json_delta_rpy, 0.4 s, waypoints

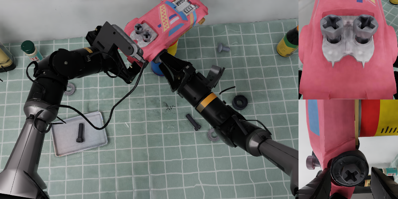R 425 -23 227, 80 60 -1, -3 2 -100, 42. L 454 61 246, 45 -62 -64, -81 -58 0, 93. Camera 91 49 953, 32 -3 -95, -10 -100 0

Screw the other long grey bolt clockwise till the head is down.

{"right": {"position": {"x": -0.3, "y": -0.6, "z": -0.9}, "rotation": {"roll": -51.1, "pitch": -30.2, "yaw": 14.1}}, "left": {"position": {"x": 0.2, "y": 0.2, "z": 0.0}, "grip": 0.83}}
